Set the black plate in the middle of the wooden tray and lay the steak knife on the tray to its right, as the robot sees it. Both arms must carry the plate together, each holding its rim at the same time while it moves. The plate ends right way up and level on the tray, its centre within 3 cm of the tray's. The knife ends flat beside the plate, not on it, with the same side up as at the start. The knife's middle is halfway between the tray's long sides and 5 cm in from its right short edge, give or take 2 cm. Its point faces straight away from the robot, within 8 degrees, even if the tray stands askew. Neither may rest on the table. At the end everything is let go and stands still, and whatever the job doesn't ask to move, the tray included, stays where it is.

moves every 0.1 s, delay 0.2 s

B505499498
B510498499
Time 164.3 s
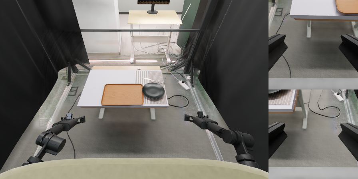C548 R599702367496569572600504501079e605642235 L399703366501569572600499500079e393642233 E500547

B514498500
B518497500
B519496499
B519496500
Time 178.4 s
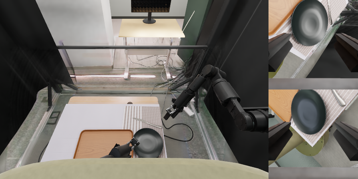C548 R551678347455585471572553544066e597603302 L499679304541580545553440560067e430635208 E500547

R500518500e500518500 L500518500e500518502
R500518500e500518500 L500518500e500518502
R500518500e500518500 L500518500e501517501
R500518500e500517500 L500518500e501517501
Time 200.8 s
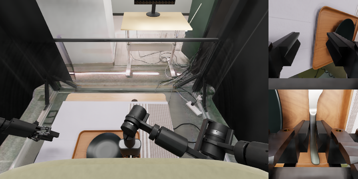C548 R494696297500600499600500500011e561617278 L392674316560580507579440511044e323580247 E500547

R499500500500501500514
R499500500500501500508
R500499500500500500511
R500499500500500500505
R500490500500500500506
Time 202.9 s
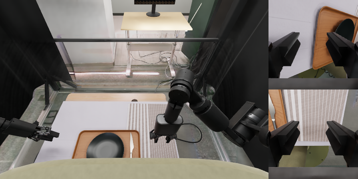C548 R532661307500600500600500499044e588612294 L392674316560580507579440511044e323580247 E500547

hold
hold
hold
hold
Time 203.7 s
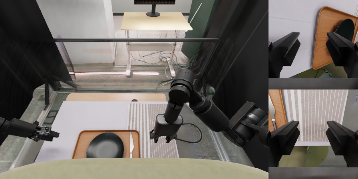C548 R532661307500600500600500499044e588612294 L392674316560580507579440511044e323580247 E500547

hold
hold
hold
hold
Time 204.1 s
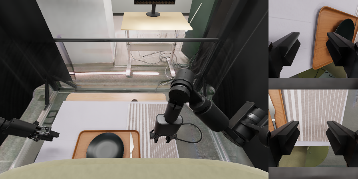C548 R532661307500600500600500499044e588612294 L392674316560580507579440511044e323580247 E500547

done
